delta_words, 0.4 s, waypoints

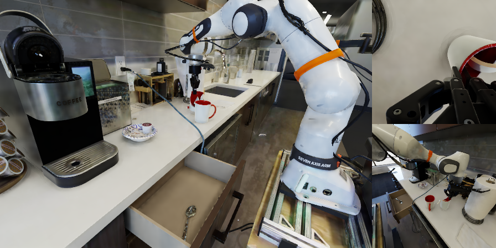R 69 269 1122, 5 100 -6, 25 -7 -97, 7. Camera 590, 2 40 92, 100 -6 0

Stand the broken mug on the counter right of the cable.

R left 2 down 19 near 1 tipnear 1 ccw 1 tipleft 2 close 7
